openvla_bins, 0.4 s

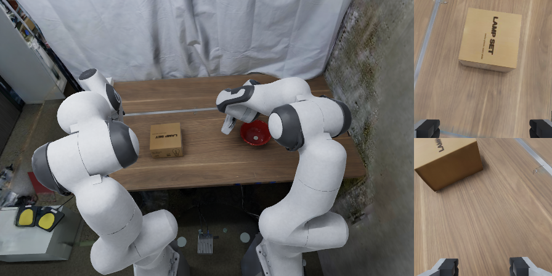R 89 -66 1245, -41 55 73, 27 -69 67, 44. L -374 -78 1127, 17 53 83, 25 80 -55, 78. Camera 1125, -2 -55 -83

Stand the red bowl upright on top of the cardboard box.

160 125 129 112 147 153 153 128 128 128 128 128 128 255
